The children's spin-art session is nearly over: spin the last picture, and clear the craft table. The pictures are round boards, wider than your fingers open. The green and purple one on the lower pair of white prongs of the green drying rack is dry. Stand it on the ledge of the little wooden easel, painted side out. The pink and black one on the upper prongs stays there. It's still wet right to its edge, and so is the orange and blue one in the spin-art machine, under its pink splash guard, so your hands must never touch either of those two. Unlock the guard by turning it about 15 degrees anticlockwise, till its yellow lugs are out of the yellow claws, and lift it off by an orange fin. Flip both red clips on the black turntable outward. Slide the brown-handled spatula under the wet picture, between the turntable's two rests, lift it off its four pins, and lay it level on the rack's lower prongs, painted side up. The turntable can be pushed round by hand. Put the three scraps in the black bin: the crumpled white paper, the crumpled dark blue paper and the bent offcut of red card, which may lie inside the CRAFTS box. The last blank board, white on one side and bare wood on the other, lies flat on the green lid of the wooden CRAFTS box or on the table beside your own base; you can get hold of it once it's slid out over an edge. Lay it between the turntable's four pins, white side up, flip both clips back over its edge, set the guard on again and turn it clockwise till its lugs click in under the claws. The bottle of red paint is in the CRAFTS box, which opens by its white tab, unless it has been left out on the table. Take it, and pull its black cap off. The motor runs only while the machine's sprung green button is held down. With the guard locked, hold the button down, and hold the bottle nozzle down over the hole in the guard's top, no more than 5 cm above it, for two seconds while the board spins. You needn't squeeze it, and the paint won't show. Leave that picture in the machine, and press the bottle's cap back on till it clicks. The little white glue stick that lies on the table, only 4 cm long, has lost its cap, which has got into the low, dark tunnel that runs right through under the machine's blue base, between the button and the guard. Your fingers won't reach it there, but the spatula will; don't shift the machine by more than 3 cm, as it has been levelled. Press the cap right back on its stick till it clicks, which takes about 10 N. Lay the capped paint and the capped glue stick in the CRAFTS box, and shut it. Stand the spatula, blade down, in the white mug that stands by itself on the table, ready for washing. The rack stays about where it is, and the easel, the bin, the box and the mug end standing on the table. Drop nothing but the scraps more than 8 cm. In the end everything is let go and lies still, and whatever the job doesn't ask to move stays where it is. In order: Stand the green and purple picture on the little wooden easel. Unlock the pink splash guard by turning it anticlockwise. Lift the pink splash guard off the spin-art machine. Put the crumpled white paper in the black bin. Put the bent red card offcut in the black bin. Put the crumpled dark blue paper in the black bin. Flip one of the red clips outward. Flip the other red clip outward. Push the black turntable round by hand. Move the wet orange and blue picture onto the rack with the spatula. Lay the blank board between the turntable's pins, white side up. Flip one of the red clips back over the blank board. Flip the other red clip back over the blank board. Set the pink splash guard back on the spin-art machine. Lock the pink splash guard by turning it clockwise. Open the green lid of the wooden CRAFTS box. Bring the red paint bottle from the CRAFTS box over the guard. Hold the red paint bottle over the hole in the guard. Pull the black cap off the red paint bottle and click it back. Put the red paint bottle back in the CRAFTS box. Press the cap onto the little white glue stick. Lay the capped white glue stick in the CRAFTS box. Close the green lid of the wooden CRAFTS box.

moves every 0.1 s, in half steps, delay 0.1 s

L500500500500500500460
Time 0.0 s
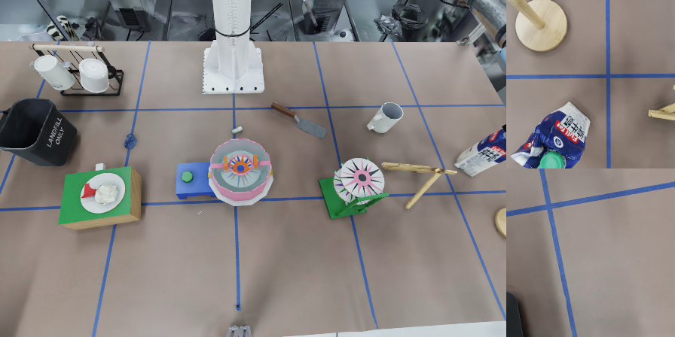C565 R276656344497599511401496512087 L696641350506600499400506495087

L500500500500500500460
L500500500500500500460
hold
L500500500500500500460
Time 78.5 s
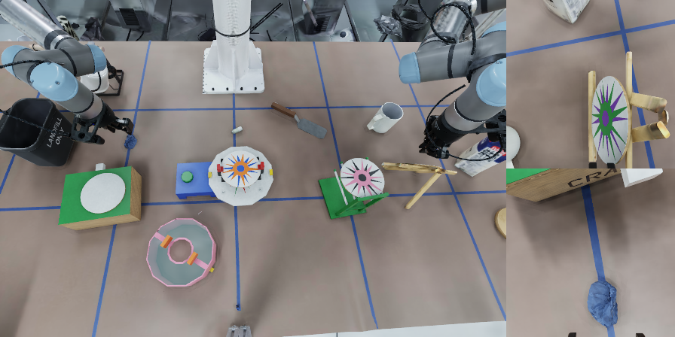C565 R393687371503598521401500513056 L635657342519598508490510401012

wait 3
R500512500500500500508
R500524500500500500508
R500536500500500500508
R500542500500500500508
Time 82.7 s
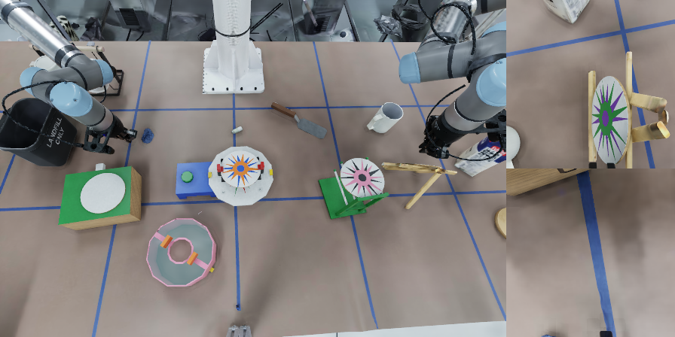C565 R393700370503598521401500513000 L635657342519598508490510401012

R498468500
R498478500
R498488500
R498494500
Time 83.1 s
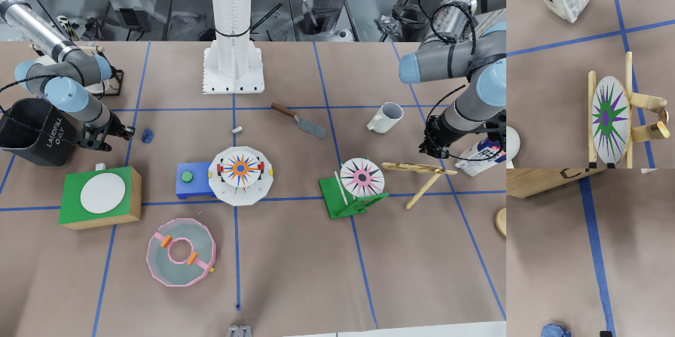C565 R393696370503598521401500513000 L635657342519598508490510401012

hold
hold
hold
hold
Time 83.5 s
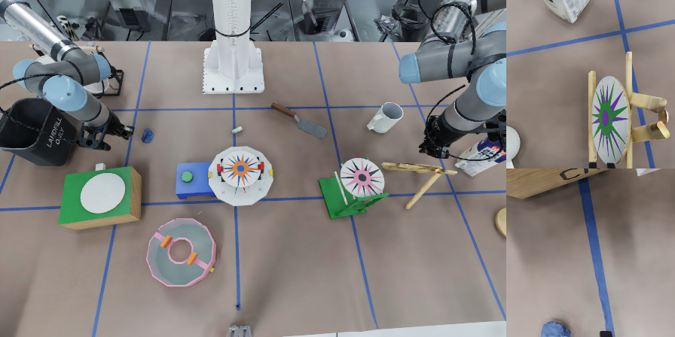C565 R393696370503598521401500513000 L635657342519598508490510401012

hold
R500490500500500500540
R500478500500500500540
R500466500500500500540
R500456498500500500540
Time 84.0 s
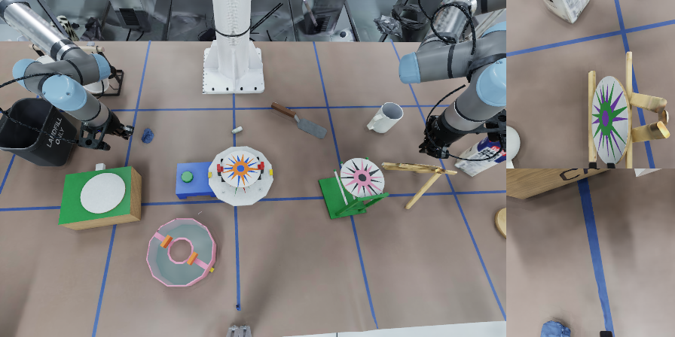C565 R393695370503598521401500513003 L635657342519598508490510401012

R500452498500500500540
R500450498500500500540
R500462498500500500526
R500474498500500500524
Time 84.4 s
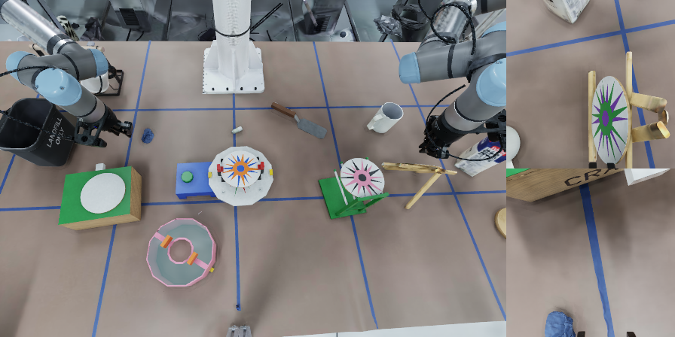C565 R393689370503598521401500513042 L635657342519598508490510401012

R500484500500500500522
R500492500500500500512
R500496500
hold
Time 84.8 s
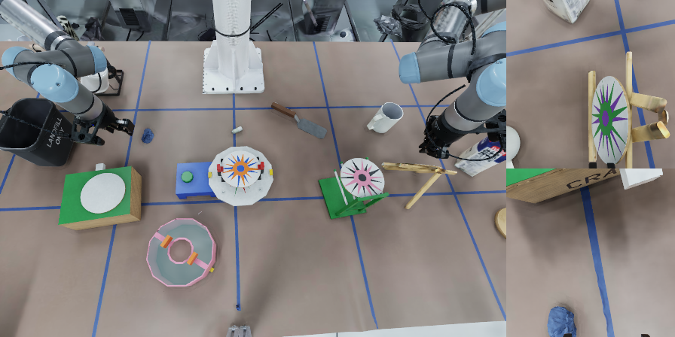C565 R393687370503598521401500513064 L635657342519598508490510401012

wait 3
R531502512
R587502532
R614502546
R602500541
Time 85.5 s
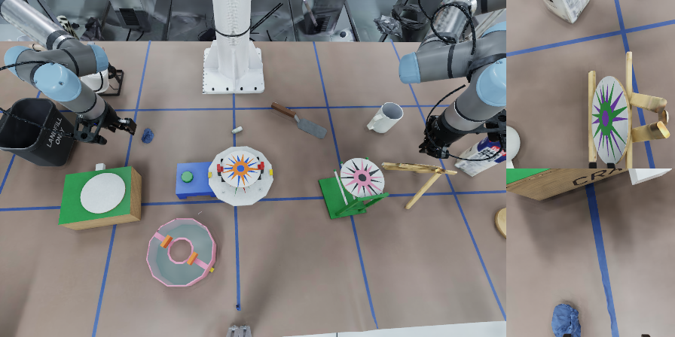C565 R396687371503598521401500513064 L635657342519598508490510401012

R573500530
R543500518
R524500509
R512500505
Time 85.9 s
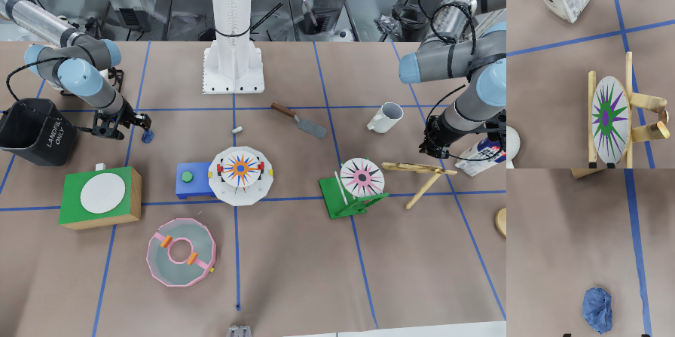C565 R406687375503598521401500513064 L635657342519598508490510401012

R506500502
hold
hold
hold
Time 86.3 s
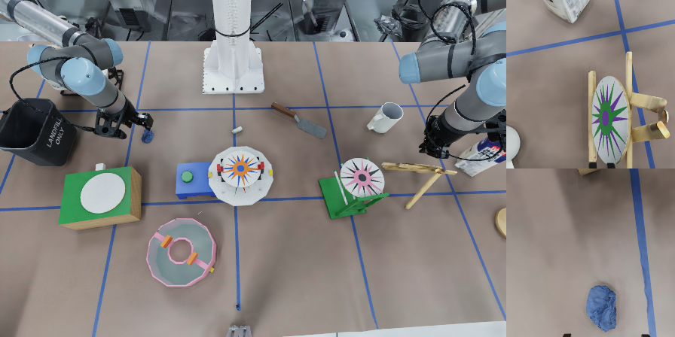C565 R407687376503598521401500513064 L635657342519598508490510401012

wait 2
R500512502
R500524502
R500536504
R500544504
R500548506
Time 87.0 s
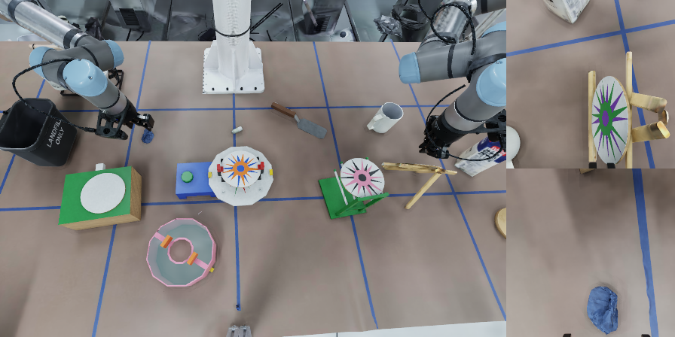C565 R407689376503598521401500513064 L635657342519598508490510401012

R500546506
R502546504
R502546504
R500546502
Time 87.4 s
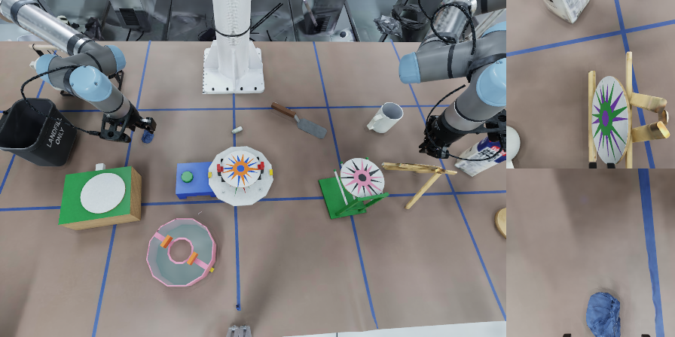C565 R407694377503598521401500513064 L635657342519598508490510401012

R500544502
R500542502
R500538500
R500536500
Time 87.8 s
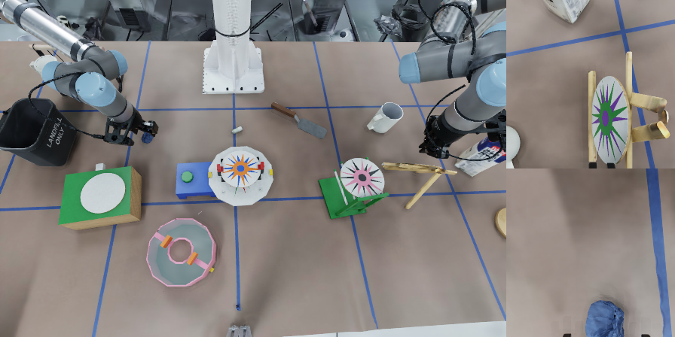C565 R407699377503598521401500513064 L635657342519598508490510401012

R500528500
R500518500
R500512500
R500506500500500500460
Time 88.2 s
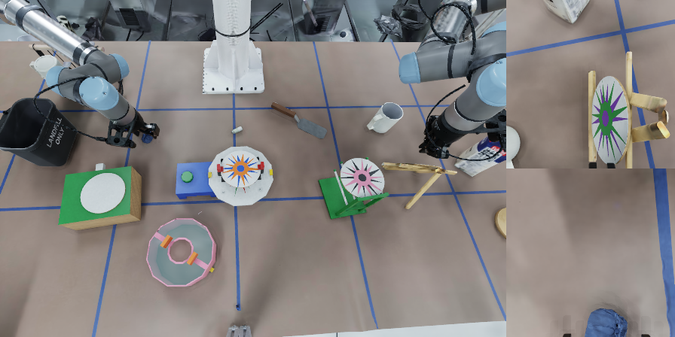C565 R407703377503598521401500513064 L635657342519598508490510401012

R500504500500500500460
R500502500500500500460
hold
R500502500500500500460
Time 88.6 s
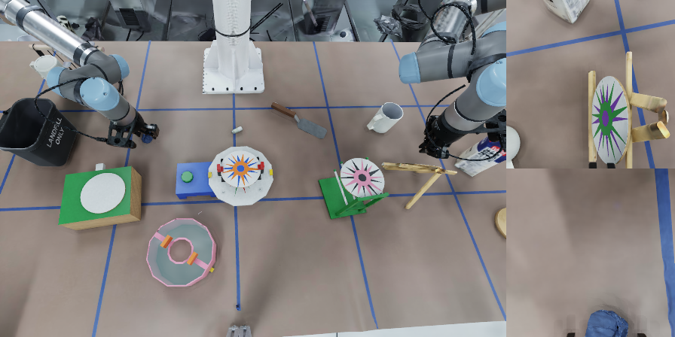C565 R407703377503598521401500513050 L635657342519598508490510401012

R500500500500500500460
R500500500500500500465
R498500500500500500465
R498500500500500500465
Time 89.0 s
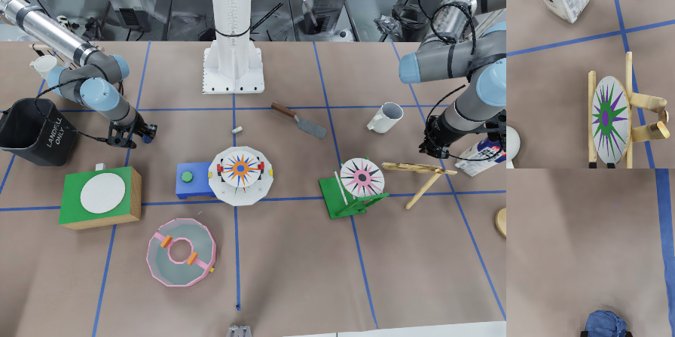C565 R407703377503598521401500513035 L635657342519598508490510401012

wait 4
R498488500
R500476500
R500470500
R500462500500500500472
R502456500500500500472
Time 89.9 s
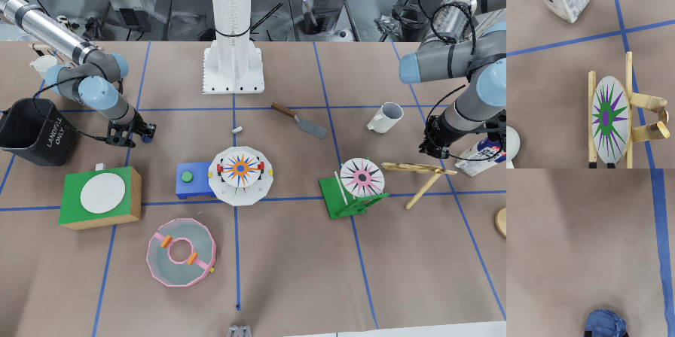C565 R407701377503598521401500513028 L635657342519598508490510401012

R502458500500500500472
R502468500
R502478500
R502488500
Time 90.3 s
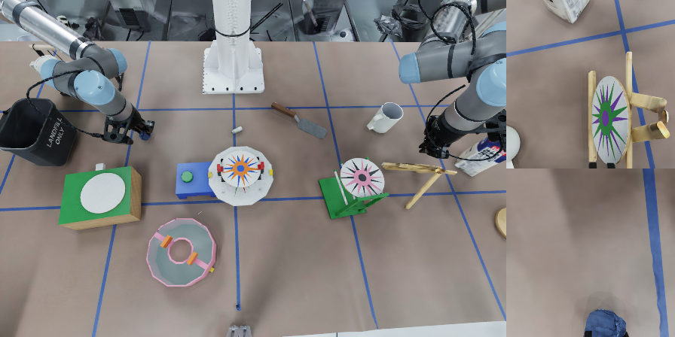C565 R407697377502598521401500513028 L635657342519598508490510401012

R502492498
R502496498
hold
hold
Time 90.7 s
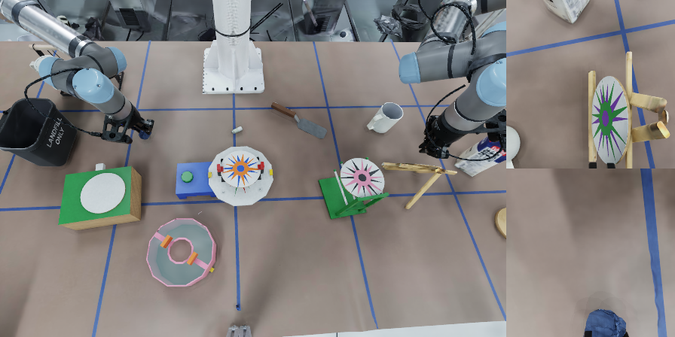C565 R407696377502598521401500513028 L635657342519598508490510401012

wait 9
R473482489496504500490
R402434457490516504490
R311366431480532505490
R325372435482530505490
R267320441476544507490
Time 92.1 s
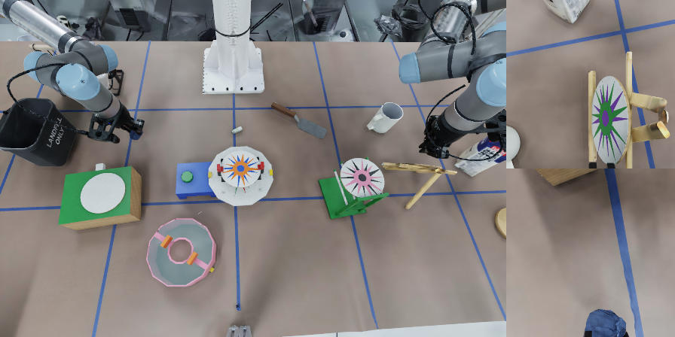C565 R394687371503599516402499521028 L635657342519598508490510401012

R324358463482534505490
R293322480478542505490
R346364493484532503490
R337348508480536503490
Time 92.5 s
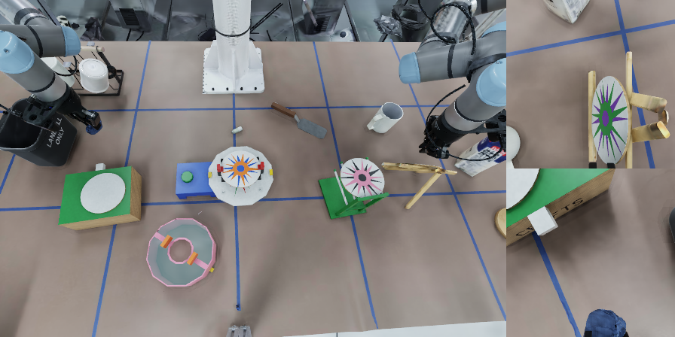C565 R373671366502600508406499534028 L635657342519598508490510401012

R365368516484532501490
R401400517488524501490
R437432513492516500490
R468462508496508500490
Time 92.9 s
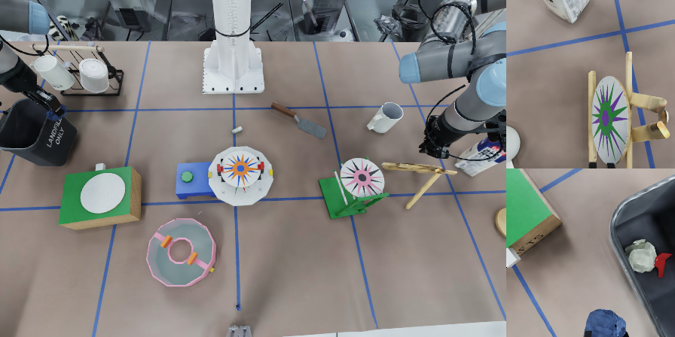C565 R357655367502600501411501546028 L635657342519598508490510401012

R484480505
R494490504
R496494502
hold
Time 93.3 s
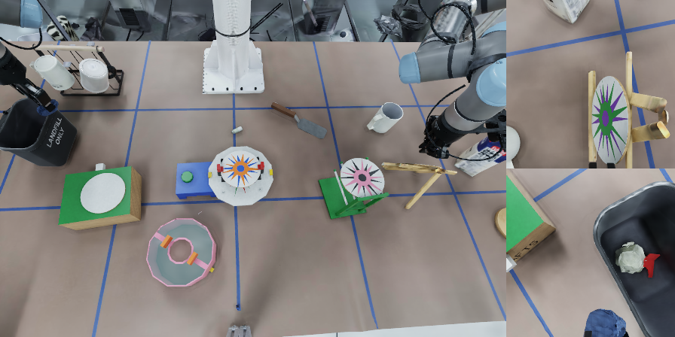C565 R354652368502600499412502548028 L635657342519598508490510401012

hold
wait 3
R453508484500514502490
R358518461502540504490
R308522453502554504490
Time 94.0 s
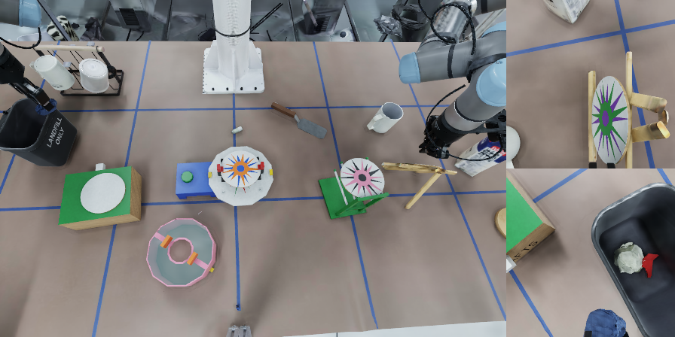C565 R352652368502600499413502549028 L635657342519598508490510401012

R330520460502548504490
R377514476502536502490
R428508489502520500490
R462506494500510500490
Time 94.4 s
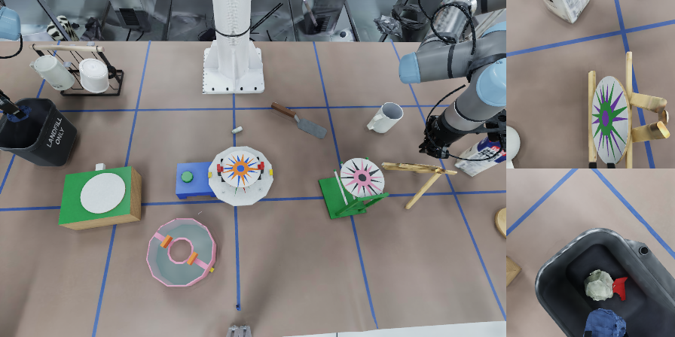C565 R333654363500600500424500565028 L635657342519598508490510401012

R482504497
R490502500
R496502500
hold
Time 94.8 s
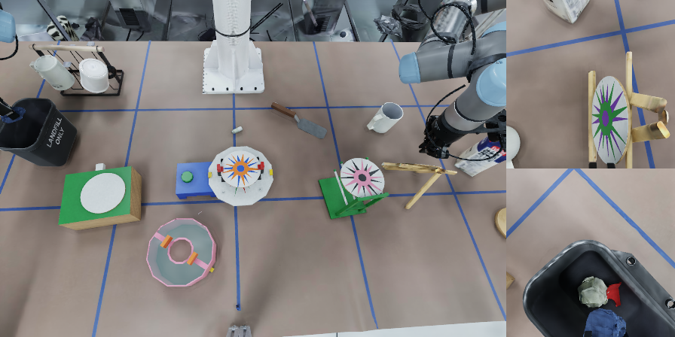C565 R329654362500600500426500567028 L635657342519598508490510401012

hold
hold
hold
R502500500502500500528
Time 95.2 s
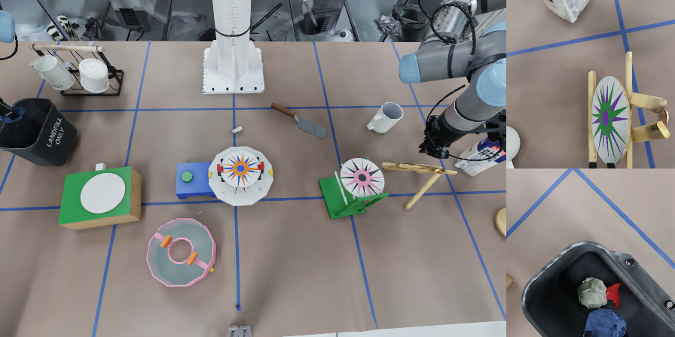C565 R329654362500600500426500567028 L635657342519598508490510401012

R502500500502500500528
R502498500500500500528
R502498500500500500528
R502498500500500500528
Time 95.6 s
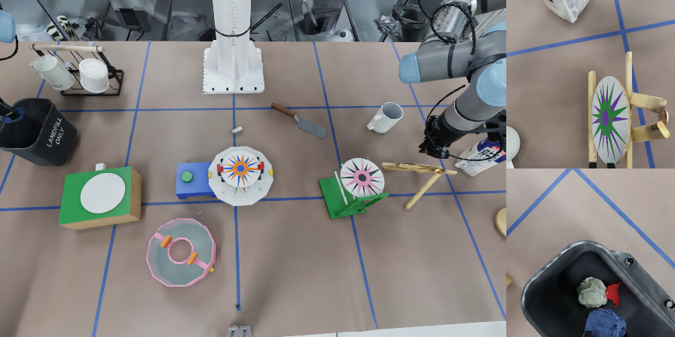C565 R329654362500600500426500567035 L635657342519598508490510401012

R502498500500500500513
hold
hold
hold
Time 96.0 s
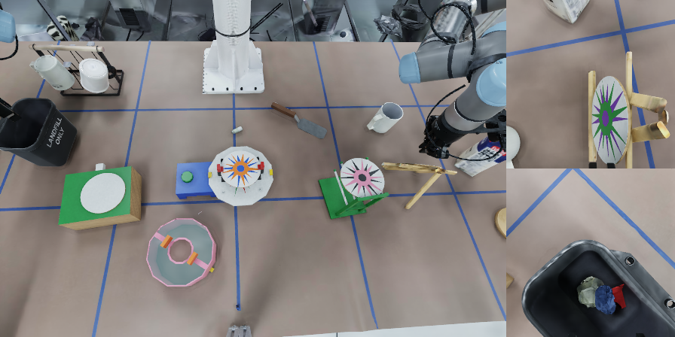C565 R329654362500600500426500567056 L635657342519598508490510401012

hold
hold
hold
hold
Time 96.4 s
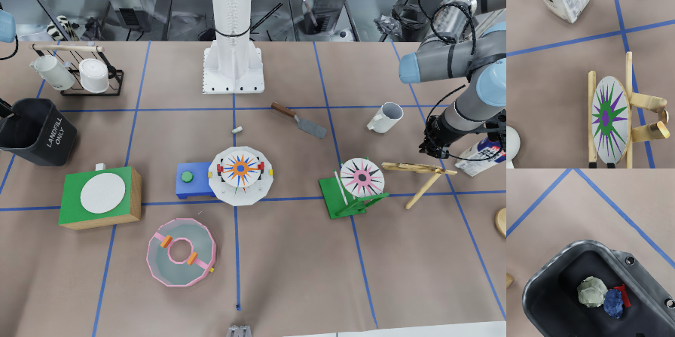C565 R329654362500600500426500567056 L635657342519598508490510401012

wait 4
L473502489500510502500
L398502465504532504500
L301502440506562508500
L211498430510588510500
L248498444508576508500
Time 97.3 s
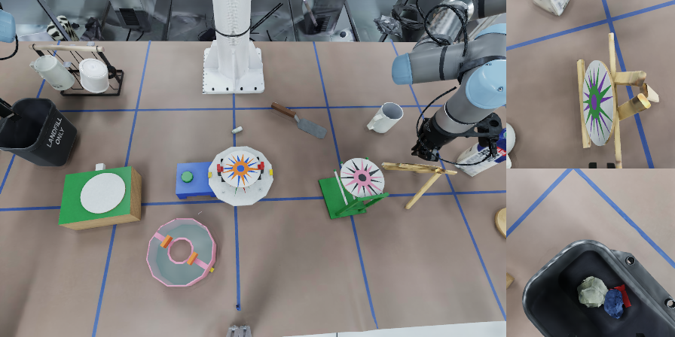C565 R329654362500600500426500567056 L625657338518598507478511403012

L232494455508580510500
L275492471508566508500
L337492484506548506500
L392494491504530504500
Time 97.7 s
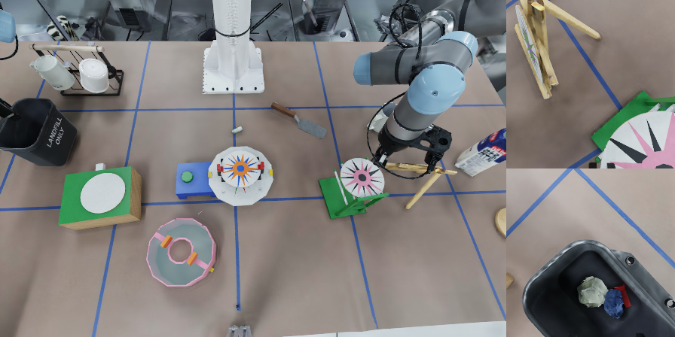C565 R329654362500600500426500567056 L594656332516599504448512416012

L440498497502516502500
L470500499500508500500
L486500499
L494500500
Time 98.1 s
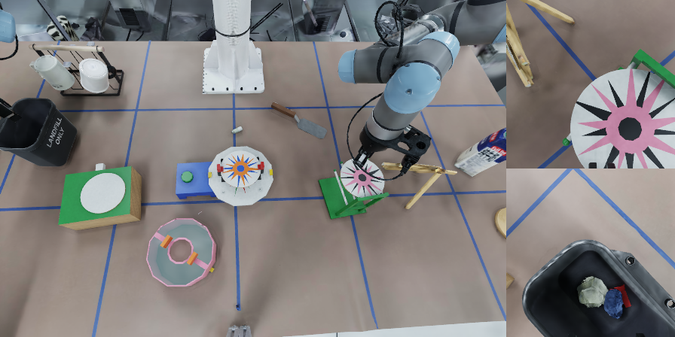C565 R329654362500600500426500567056 L584656331515599504440512421012

hold
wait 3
L466504494502510502500
L377516480504538508500
L249526472505574514500
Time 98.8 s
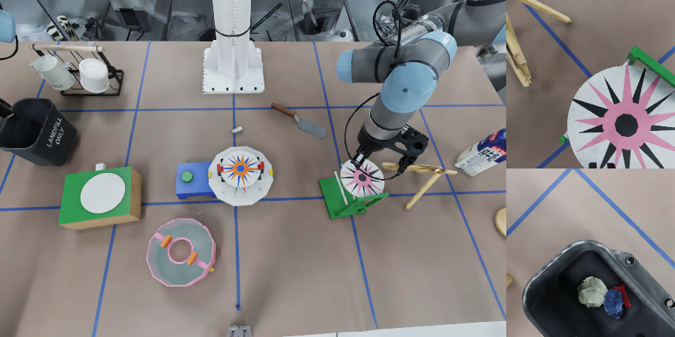C565 R329654362500600500426500567056 L582656331515599504438512423012

L265524475503570512500
L166522486505594518500
L240514495503574514500
L171506516503590518500
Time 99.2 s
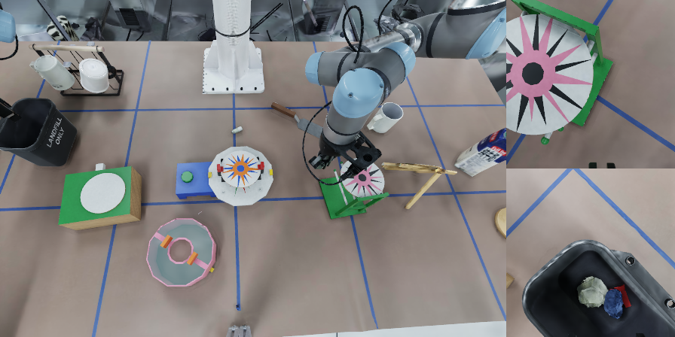C565 R329654362500600500426500567056 L548659327510600502415509448012

L247502518501568514500
L214494536501576516500
L288492532501556512500
L312490533501550512500
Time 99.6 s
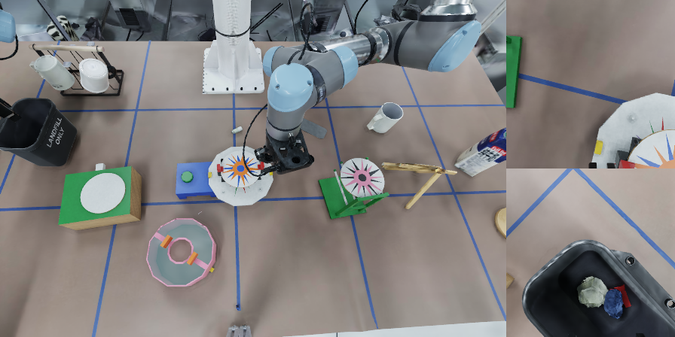C565 R329654362500600500426500567056 L515659330503600500403503477012

L373490524500534508500
L419494516500522506500
L455496510500512504500
L478498505500506502500
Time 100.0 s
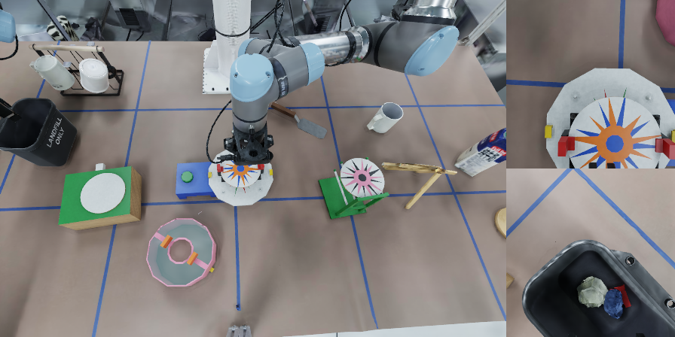C565 R329654362500600500426500567056 L501658333500600500401500490012

L490500502
L496500502
hold
hold
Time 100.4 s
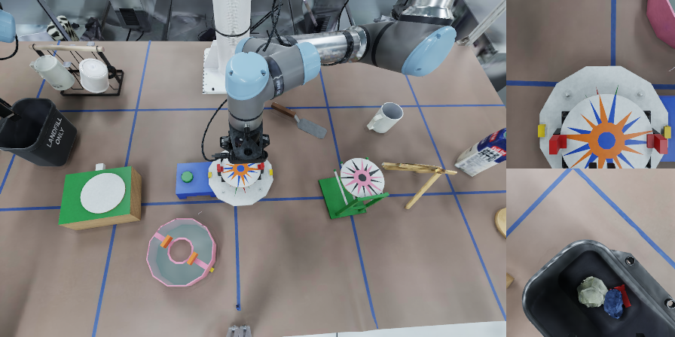C565 R329654362500600500426500567056 L499658333500600500400500492012

hold
hold
L500512498500500500540
L500524498500500500540
L500536498500500500540
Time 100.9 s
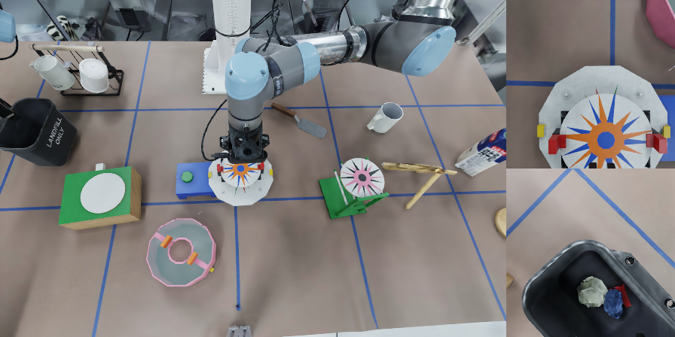C565 R329654362500600500426500567056 L499658333500600500400500492012

L502544498500500498540
L502550498500500498540
L502552498500500498538
L502554498500500500524
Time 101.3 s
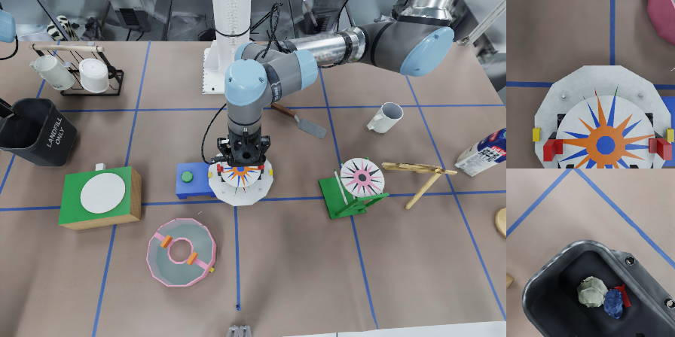C565 R329654362500600500426500567056 L499663333500600500400500492052

L504552500500500500523
L506550500500498506517
L510550500500498510505
L514550501499498514500
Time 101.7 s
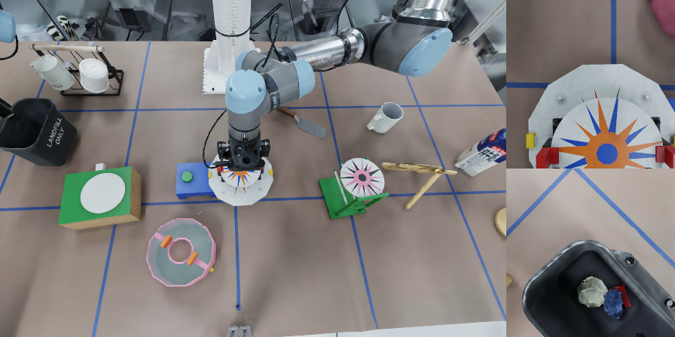C565 R329654362500600500426500567056 L499669333499600500400499492076

L514544501499500514500
L522532501499500514500
L532520502499500514500
L540510502499500514500
